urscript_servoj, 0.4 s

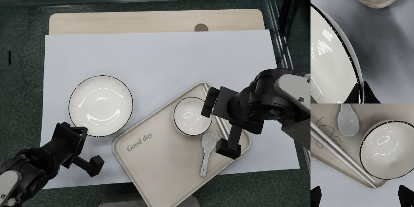R joints -65 -57 85 111 21 10 79, 486 -191 158, 0 0 -100, 41 91 0, 88. L joints 10 55 -43 -117 -43 12 47, 474 176 73, 48 -32 -82, -68 45 -57, 5. Camera 411 21 671, 22 -8 -97, -6 -100 7
servoj([-1.1268, -0.9959, 1.4865, 1.9454, 0.3739, 0.1683, 1.3822]) # right
rq_move(5) # right
servoj([0.1729, 0.9683, -0.7419, -2.0350, -0.7426, 0.2043, 0.8227]) # left
rq_move(240) # left

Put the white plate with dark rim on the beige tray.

rq_move(0) # right
servoj([0.1558, 0.9612, -0.7844, -2.1043, -0.7917, 0.2584, 0.8364]) # left
rq_move(255) # left
